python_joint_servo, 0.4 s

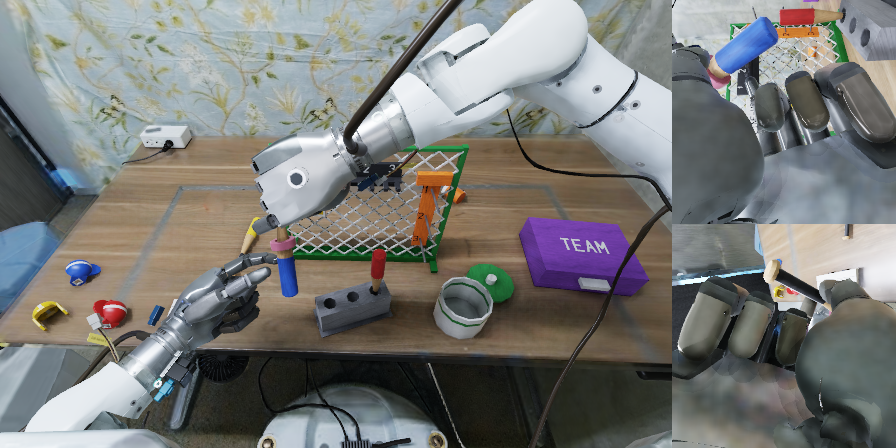R joints -3 -43 -48 -123 -67 61 7, 362 109 289, 53 41 -74, 39 -90 -22, 8, tips -47 -151 231, -47 -168 231, -22 -139 139, -2 -145 134, 13 -153 126. L joints 111 44 -3 -127 -46 -16 -9, 315 126 230, 11 -95 29, 81 -8 -58, 40, tips -55 145 219, -56 198 220, -21 151 135, -3 156 125, 14 163 110. Camera 24 20 630, 69 2 -73, 1 -100 -2
right.servo_j([-0.058, -0.749, -0.845, -2.155, -1.165, 1.067, 0.124])
right.gripper.move(0.008)
right.move_thumb(-0.047, -0.151, 0.231)
right.move_index(-0.047, -0.168, 0.231)
right.move_middle(-0.022, -0.139, 0.139)
right.move_ring(-0.002, -0.145, 0.134)
right.move_little(0.013, -0.153, 0.126)
left.servo_j([1.933, 0.775, -0.044, -2.221, -0.795, -0.279, -0.154])
left.gripper.move(0.040)
left.move_thumb(-0.055, 0.145, 0.219)
left.move_index(-0.056, 0.198, 0.220)
left.move_middle(-0.021, 0.151, 0.135)
left.move_ring(-0.003, 0.156, 0.125)
left.move_little(0.014, 0.163, 0.110)

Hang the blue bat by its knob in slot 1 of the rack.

right.servo_j([-0.232, -0.930, -0.800, -2.377, -1.500, 0.887, 0.026])
right.gripper.move(0.000)
right.move_index(-0.047, -0.168, 0.232)
left.servo_j([2.069, 0.823, -0.312, -2.092, -1.005, -0.326, -0.391])
left.gripper.move(0.044)
